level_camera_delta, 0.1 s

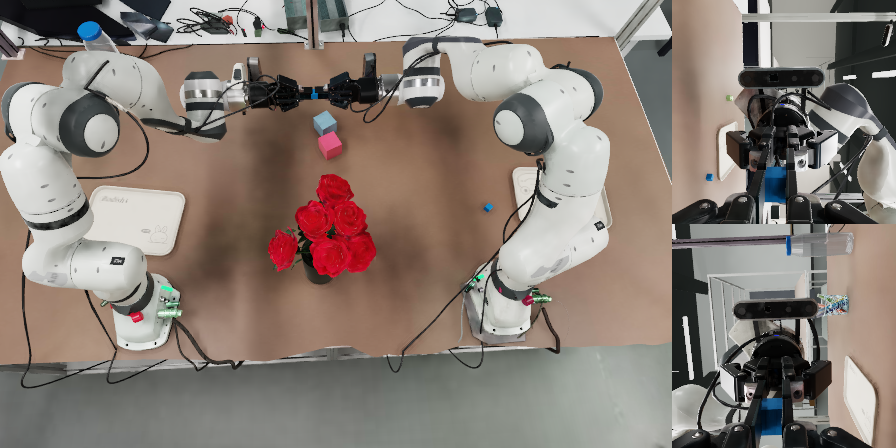R -38 947 798, -100 1 -5, 1 100 0, 19. L -70 947 796, 100 0 6, 0 -100 1, 18. Camera 1227, 1 93 38, 100 -1 0

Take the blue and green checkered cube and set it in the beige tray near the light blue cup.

R500500500500500500536 L500500500500500500482
